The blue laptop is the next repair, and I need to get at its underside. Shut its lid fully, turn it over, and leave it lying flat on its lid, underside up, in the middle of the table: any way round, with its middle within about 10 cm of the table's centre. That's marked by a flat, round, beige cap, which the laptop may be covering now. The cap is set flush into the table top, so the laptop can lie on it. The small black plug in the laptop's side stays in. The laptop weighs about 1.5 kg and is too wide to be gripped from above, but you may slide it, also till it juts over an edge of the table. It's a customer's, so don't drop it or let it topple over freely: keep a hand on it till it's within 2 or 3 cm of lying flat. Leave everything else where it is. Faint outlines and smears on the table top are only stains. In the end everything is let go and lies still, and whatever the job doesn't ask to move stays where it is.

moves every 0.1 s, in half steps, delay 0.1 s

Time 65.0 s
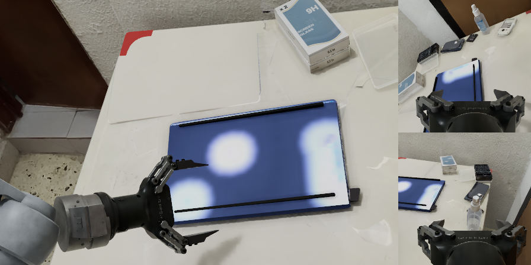C552 R552679320493557582599498510103e521641176 L460683349573559535501551414102e362561340

L500486510
L499496508
L502496510
L502496510
L502496510
L501496508
L501496506
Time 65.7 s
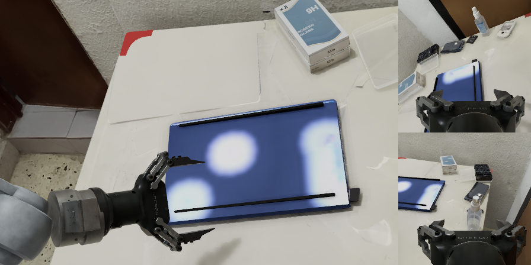C552 R552679320493557582599498510103e521641176 L460681349573558535501551414102e361558338

L501498504
hold
hold
hold
hold
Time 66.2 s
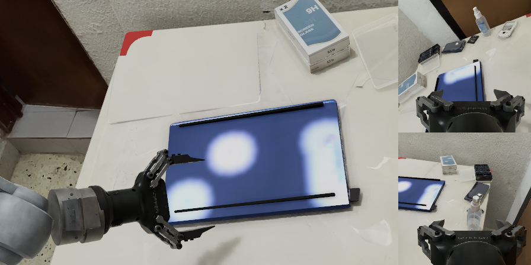C552 R552679320493557582599498510103e521641176 L461681350573558535501551414102e361557338

hold
hold
hold
hold
hold
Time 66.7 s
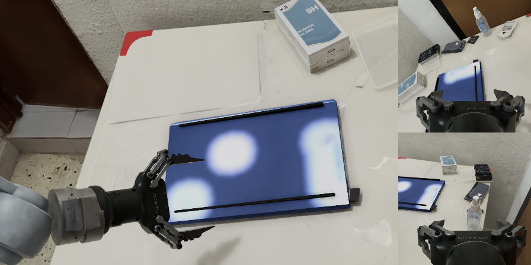C552 R552679320493557582599498510103e521641176 L461681350573558535501551414102e361557338

hold
hold
hold
hold
hold
